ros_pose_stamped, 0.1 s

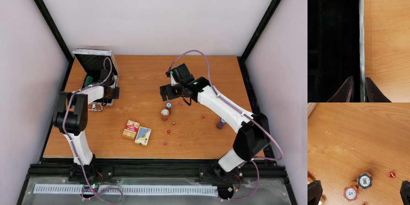R 348 -71 197, 51 31 -80, 39 -91 -11, 89. L 442 246 34, 50 -2 -87, -9 -100 -2, 12. Camera -178 1 952, 52 1 -85, 0 -100 -1
right_pose: {position: {x: 0.3475, y: -0.0708, z: 0.1974}, orientation: {x: -0.933, y: -0.174, z: -0.295, w: 0.113}}
right_gripper: {position: 0.0889}
left_pose: {position: {x: 0.4423, y: 0.2458, z: 0.0336}, orientation: {x: 0.965, y: -0.047, z: 0.258, w: 0.000}}
left_gripper: {position: 0.0119}

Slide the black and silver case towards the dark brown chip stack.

right_pose: {position: {x: 0.3476, y: -0.0708, z: 0.1976}, orientation: {x: -0.933, y: -0.174, z: -0.295, w: 0.113}}
right_gripper: {position: 0.0890}
left_pose: {position: {x: 0.4214, y: 0.1990, z: 0.0329}, orientation: {x: 0.961, y: -0.116, z: 0.250, w: 0.028}}
left_gripper: {position: 0.0000}
